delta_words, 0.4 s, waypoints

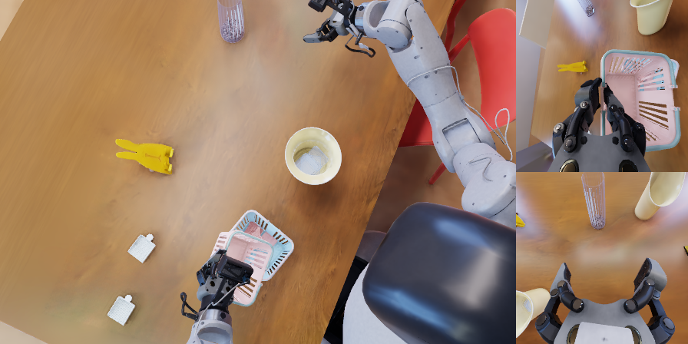R 141 1144 623, -71 61 35, 44 0 90, 121. L -86 1124 31, 3 52 85, 83 46 -31, 2. Camera 1368, 0 98 19, 100 0 0

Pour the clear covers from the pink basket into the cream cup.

L left 35 down 24 near 36 tipnear 3 ccw 7 tipright 10 close 2
